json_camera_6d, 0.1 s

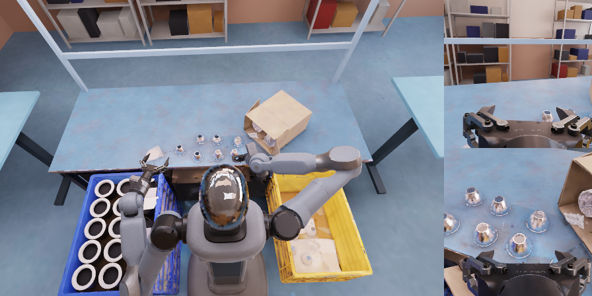R 111 32 1359, -22 -13 97, 93 -31 17, 103. L -327 38 1218, 24 -69 69, 97 19 -14, 103. Camera 1298, -2 -53 -85
{"right": {"position": [0.111, 0.032, 1.359], "rotation": [-0.281, -0.941, -0.190, 0.934, -0.313, 0.170], "gripper": 0.103}, "left": {"position": [-0.327, 0.038, 1.218], "rotation": [0.039, -0.700, -0.713, 0.971, 0.195, -0.138], "gripper": 0.103}}

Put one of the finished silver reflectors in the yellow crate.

{"right": {"position": [0.096, 0.044, 1.386], "rotation": [-0.232, -0.964, -0.129, 0.960, -0.248, 0.132], "gripper": 0.103}, "left": {"position": [-0.327, 0.038, 1.218], "rotation": [0.039, -0.700, -0.713, 0.971, 0.195, -0.138], "gripper": 0.103}}
